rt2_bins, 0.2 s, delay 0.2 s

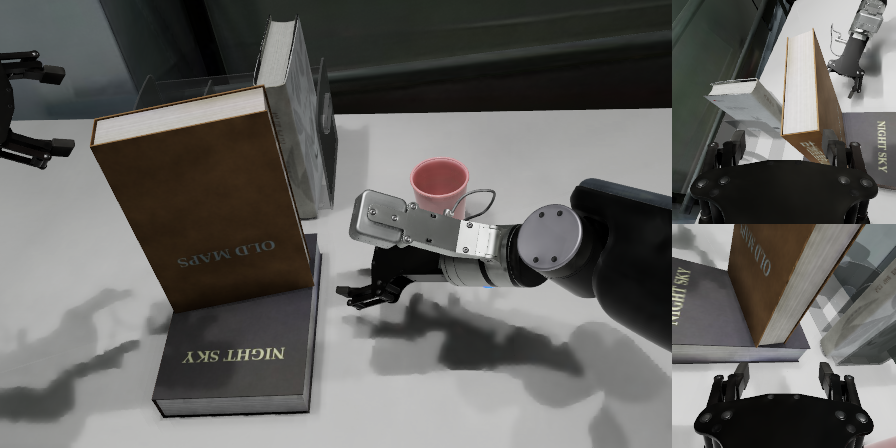R 505 -80 67, 35 83 -44, 90 -17 39, 67. L 465 153 319, 49 -68 -55, -86 -28 -42, 67. Camera -12 -214 675, 67 19 -71, 12 -98 -15

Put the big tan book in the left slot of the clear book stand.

0 127 127 115 123 157 127 1 129 116 123 126 158 125 0
